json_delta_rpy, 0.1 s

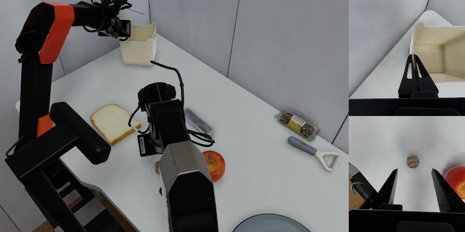R 233 64 98, 20 32 -93, 86 -51 0, 59. L 455 520 114, 56 43 -70, 64 -76 4, 2. Camera -99 -341 813, 46 49 -75, 73 -68 0

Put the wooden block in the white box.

{"right": {"position": {"x": 0.6, "y": 0.8, "z": -13.8}, "rotation": {"roll": -0.5, "pitch": 0.3, "yaw": 0.0}, "grip": 0.64}, "left": {"grip": 0.00}}
